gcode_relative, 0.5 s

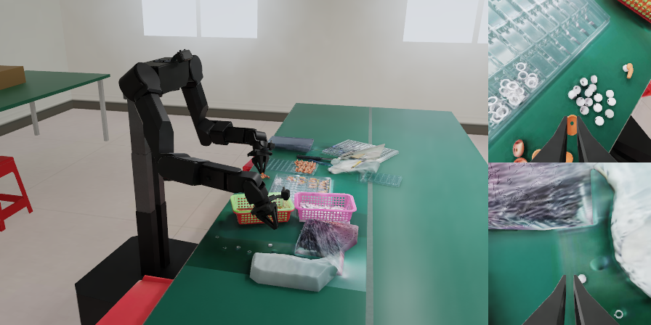R 603 -368 71, 49 1 -87, 3 -100 0, 8. L 392 146 55, 31 -57 -76, -63 -72 28, 10. Camera 989 -1731 815, -32 88 -34, 94 34 0

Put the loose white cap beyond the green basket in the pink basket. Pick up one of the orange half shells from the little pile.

T1 G91 G1 X-8.0 Y-15.7 Z-16.7 A0.1 B-3.1 C-1.5 S30.0
T2 G91 G1 X-0.4 Y-0.6 Z-0.4 A0.0 B0.0 C0.0 S5.2
